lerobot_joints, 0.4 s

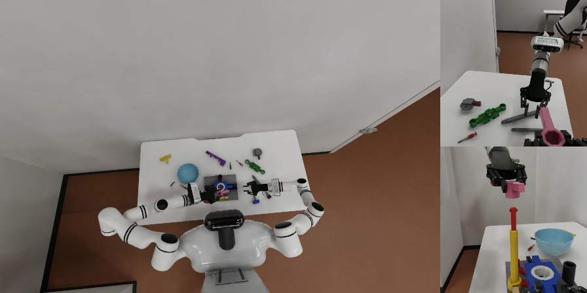R joints 17 83 48 42 -29 84 -134, 251 -153 167, 8 95 -32, 100 -8 3, 22. L joints -32 -53 152 126 -141 -8 83, 222 15 285, 16 -85 -51, -98 -18 0, 28. Camera 74 11 1396, 36 -2 -93, -10 -100 -1
{"right_j1.pos": 17.0, "right_j2.pos": 82.7, "right_j3.pos": 47.9, "right_j4.pos": 42.5, "right_j5.pos": -28.7, "right_j6.pos": 83.7, "right_j7.pos": -134.1, "right_grip.pos": 38, "left_j1.pos": -31.6, "left_j2.pos": -53.3, "left_j3.pos": 151.6, "left_j4.pos": 125.8, "left_j5.pos": -140.8, "left_j6.pos": -8.4, "left_j7.pos": 83.2, "left_grip.pos": 48}

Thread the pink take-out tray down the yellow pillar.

{"right_j1.pos": 17.0, "right_j2.pos": 82.7, "right_j3.pos": 47.9, "right_j4.pos": 42.5, "right_j5.pos": -28.7, "right_j6.pos": 83.7, "right_j7.pos": -134.1, "right_grip.pos": 37, "left_j1.pos": -31.5, "left_j2.pos": -56.5, "left_j3.pos": 150.8, "left_j4.pos": 124.0, "left_j5.pos": -134.6, "left_j6.pos": -9.6, "left_j7.pos": 78.4, "left_grip.pos": 0}
